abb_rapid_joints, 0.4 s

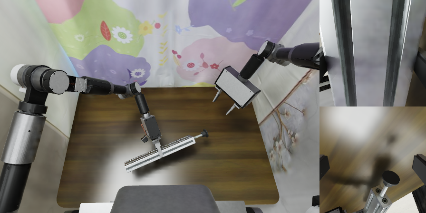R joints 41 98 76 87 31 62 31, 466 -272 210, -17 22 -96, -81 -58 2, 72. L joints -24 103 72 -80 -28 -82 60, 284 6 133, -80 -32 -50, 46 20 -86, 59. Camera 85 6 904, 48 -1 -88, -1 -100 0
T_ROB_R: MoveAbsJ [41.4,97.6,76.1,86.9,30.9,61.6,30.9], vmax, fine, tool0;
T_ROB_R: g_MoveTo 72.4;
T_ROB_L: MoveAbsJ [-24.0,103.5,71.9,-80.0,-27.7,-81.9,59.8], vmax, fine, tool0;
T_ROB_L: g_MoveTo 59.4;

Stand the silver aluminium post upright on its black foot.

T_ROB_R: MoveAbsJ [42.0,97.6,75.6,87.3,31.4,61.4,30.0], vmax, fine, tool0;
T_ROB_L: MoveAbsJ [-24.2,103.4,71.9,-80.4,-28.2,-81.6,59.7], vmax, fine, tool0;
T_ROB_L: g_MoveTo 18.4;
